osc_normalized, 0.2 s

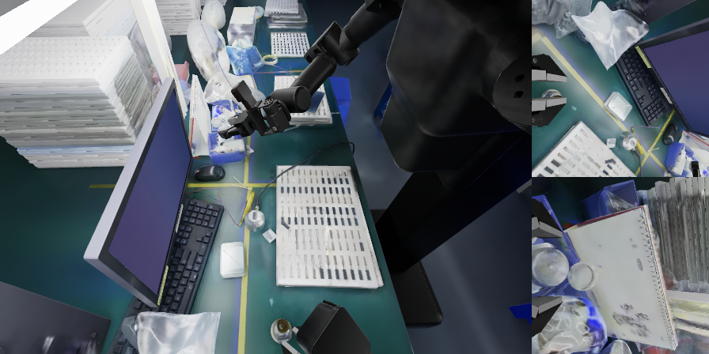R 460 -247 110, 79 -36 -50, -41 -91 0, 63. L 290 401 249, 46 -46 -77, -71 -70 0, 18. Camera 334 431 681, -1 -62 -78, -100 3 -1

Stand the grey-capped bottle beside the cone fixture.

[0.019, -0.009, -0.017, 0.000, 0.000, 0.000, -0.16, 0.000, 0.000, 0.000, 0.000, 0.000, 0.000, 0.66]
